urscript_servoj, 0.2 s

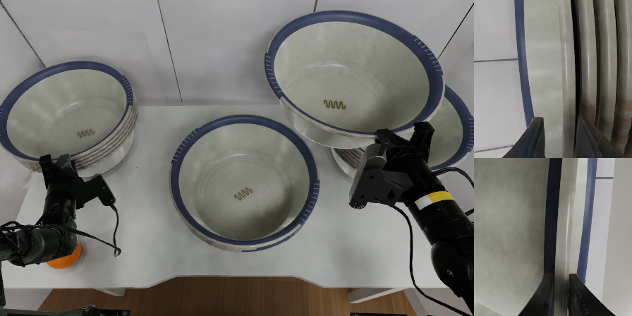R joints 9 48 -33 2 3 -90, 304 -246 370, 96 14 -22, 22 2 97, 8. L joints 16 89 -14 0 -57 90, 344 417 190, 91 34 -25, -24 -8 -97, 20. Camera -5 -2 804, 51 2 -86, 2 -100 -1
servoj([0.1553, 0.8292, -0.5765, 0.0419, 0.0489, -1.5776]) # right
rq_move(236) # right
servoj([0.2834, 1.5620, -0.2503, -0.0069, -1.0007, 1.5719]) # left
rq_move(205) # left

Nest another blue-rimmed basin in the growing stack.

servoj([0.2561, 0.7886, -0.5400, 0.0361, 0.0724, -1.5785]) # right
rq_move(255) # right
servoj([0.2865, 1.5706, -0.2609, -0.0031, -0.9854, 1.5707]) # left
rq_move(207) # left
